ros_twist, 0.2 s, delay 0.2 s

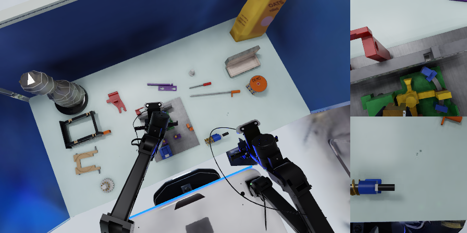R 221 -282 194, 47 -1 -88, -1 -100 0, 21. L 427 -7 85, 47 -13 -87, -27 -96 0, 16. Camera 284 -35 968, 14 -6 -99, -37 -93 0

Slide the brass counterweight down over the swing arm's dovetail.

right_twist: {linear: {x: 0.000, y: 0.000, z: 0.000}, angular: {x: 0.00, y: 0.00, z: 0.00}}
right_gripper: {position: 0.021}
left_twist: {linear: {x: 0.023, y: -0.024, z: -0.012}, angular: {x: -0.01, y: 0.01, z: 0.23}}
left_gripper: {position: 0.000}
